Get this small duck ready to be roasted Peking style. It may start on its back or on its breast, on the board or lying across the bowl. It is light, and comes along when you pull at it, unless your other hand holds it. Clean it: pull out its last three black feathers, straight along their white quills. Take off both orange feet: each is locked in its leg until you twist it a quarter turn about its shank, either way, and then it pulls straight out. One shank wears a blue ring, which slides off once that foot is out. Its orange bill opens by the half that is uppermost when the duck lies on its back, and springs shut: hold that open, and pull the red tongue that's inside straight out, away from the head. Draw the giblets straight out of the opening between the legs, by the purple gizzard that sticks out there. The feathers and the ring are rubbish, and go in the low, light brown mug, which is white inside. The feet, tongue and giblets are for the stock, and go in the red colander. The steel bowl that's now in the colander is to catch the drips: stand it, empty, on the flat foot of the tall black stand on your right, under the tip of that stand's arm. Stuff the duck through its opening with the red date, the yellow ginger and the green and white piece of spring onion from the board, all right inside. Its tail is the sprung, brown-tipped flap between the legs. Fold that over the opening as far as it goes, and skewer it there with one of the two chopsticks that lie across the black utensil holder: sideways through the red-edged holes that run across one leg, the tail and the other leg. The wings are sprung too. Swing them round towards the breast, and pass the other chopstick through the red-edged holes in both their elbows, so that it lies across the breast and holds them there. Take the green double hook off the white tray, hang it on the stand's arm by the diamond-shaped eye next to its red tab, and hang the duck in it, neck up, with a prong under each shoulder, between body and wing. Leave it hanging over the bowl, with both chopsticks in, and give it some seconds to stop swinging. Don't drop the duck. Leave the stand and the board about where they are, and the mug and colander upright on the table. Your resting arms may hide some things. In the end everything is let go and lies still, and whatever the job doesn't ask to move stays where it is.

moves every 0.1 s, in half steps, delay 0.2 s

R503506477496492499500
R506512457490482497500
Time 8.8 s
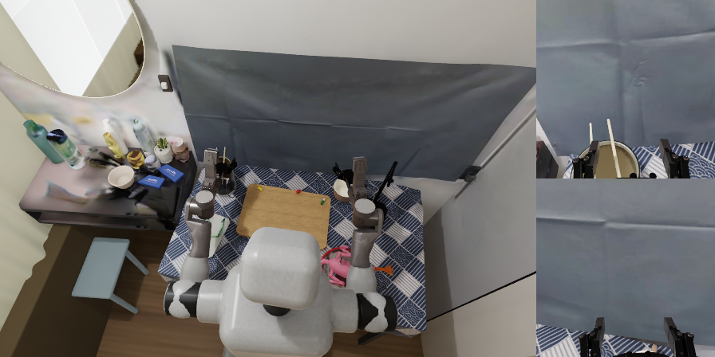C556 R577749435496526596600498505070e578776303 L457751445519526595598501480070e436777314

R519522419481470495500
R523528392477458491500
R531530380474456490500
R531534380472458490500
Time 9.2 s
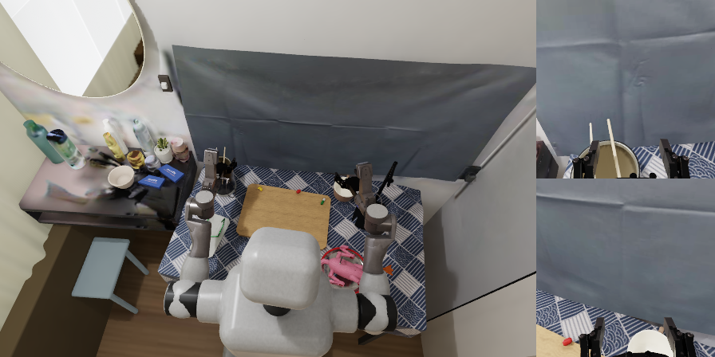C556 R577753421474537589596499529070e591772295 L457751445519526595598501480070e436777314

R529536381472458488500
R527538381472458488500
R527542381470460486500
R523546379467462484500e569400435
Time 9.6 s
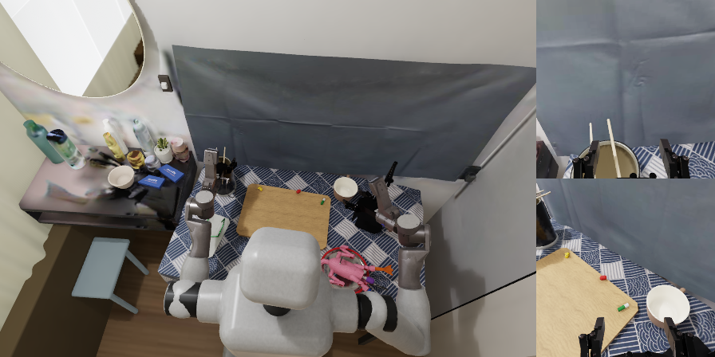C556 R580759396450554568581501559070e612758280 L457751445519526595598501480070e436777314

R517548378467462481500e559398445
R515552377465464479500
R511552377464466477500
R505550378466466477500e530410467
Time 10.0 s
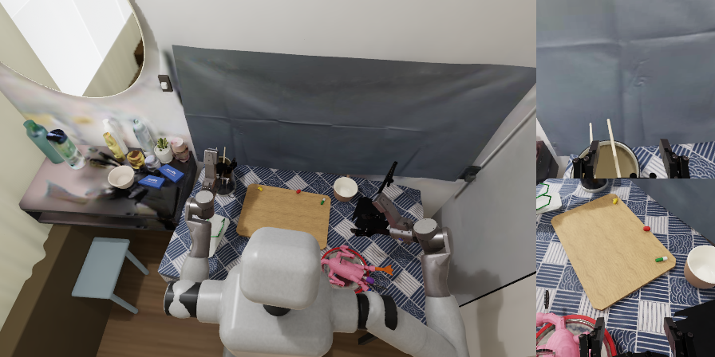C556 R583768369443575535560509579070e624738268 L457751445519526595598501480070e436777314

R502544389469468478500e531394473
R501546393469472478500
R499534421478480485500
R499522448485486492500
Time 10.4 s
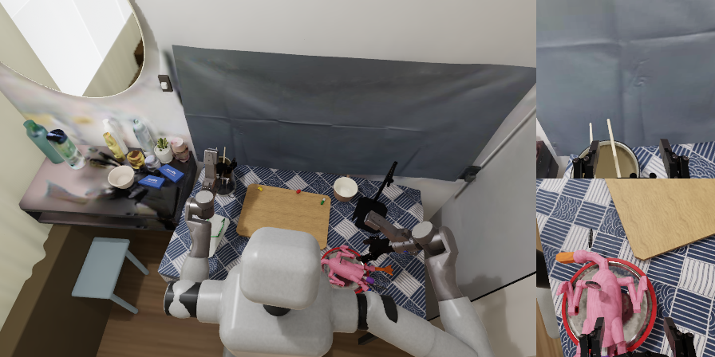C556 R584775350450586510547517587070e628725264 L457751445519526595598501480070e436777314

R501510476493494497500
R499506490
hold
hold
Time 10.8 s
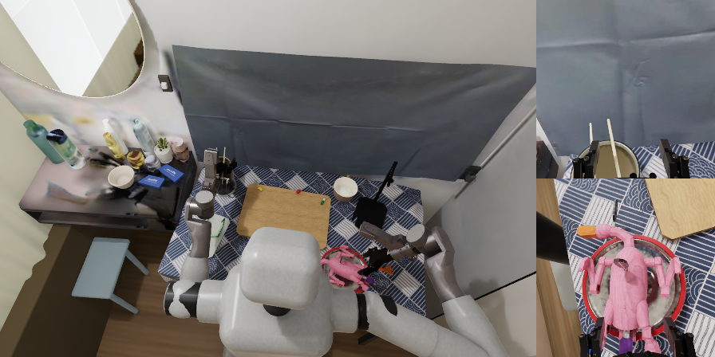C556 R584778344452588502542521588070e630718263 L457751445519526595598501480070e436777314

hold
R490514497498500498500
R481526497497502496500
R471540494
R465548493497502496500
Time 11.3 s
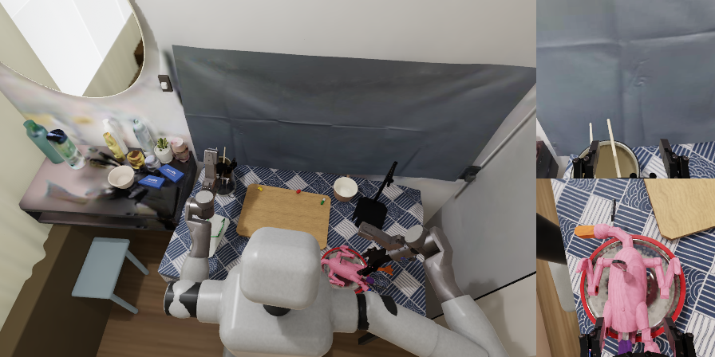C556 R583780344454589503543520588070e630717264 L457751445519526595598501480070e436777314

R467548493
R471544492
R481536495
R485528496
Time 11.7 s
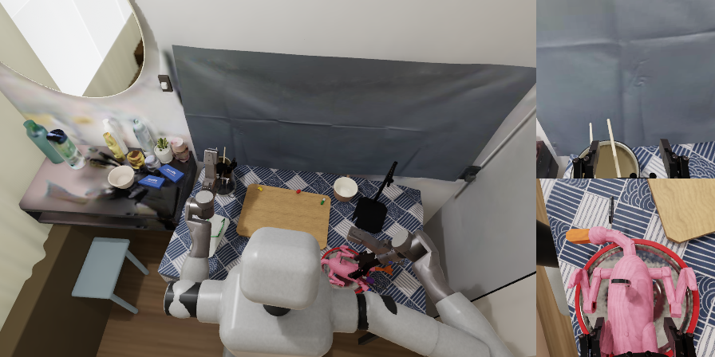C556 R577789344455589503545520587070e631716267 L457751445519526595598501480070e436777314

R492514497
R498506498 Le490498501
R500502500500500500460 Le488498500
R502500500500500500460
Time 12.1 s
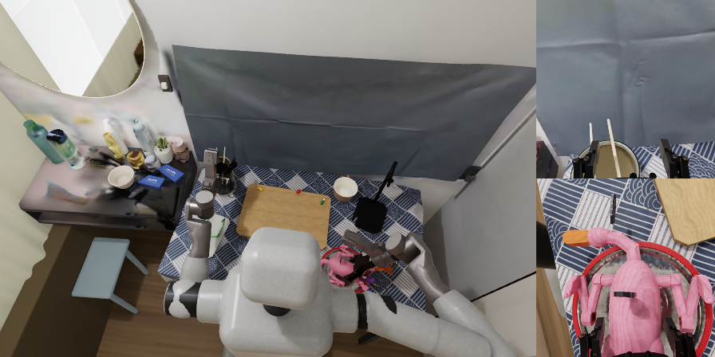C556 R575793344455589502544520587070e632716269 L457751445519526595598500480070e435777314

R502500500500500500460
R502502500500500500460
R500470500500500500460 L514506484503508492500
R500440502 L526512468504514485500
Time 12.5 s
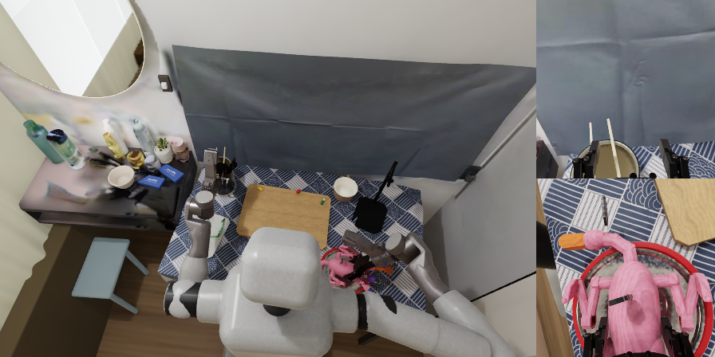C556 R575793344455589502544520587061e632716269 L457751445519526595598501480070e434777312

R484436533499500520490 L541530437504524473500
R472448559495498537490 L557536417507534463500
R467462567492500546490 L557548407506534461500
R457466567491502550490 L557548407504534461500
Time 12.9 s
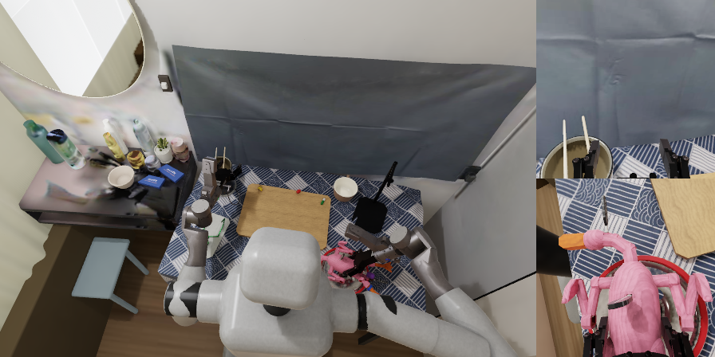C556 R571782348442582499540529587061e633715273 L467754434541514590591484462070e433778301

R449462554491510550490 L561542406502536459500
R443454541491514548490 L560536411500536460500
R433444528493518548490 L562526412498536458500
R430444522493520548490 L562518414496536458500
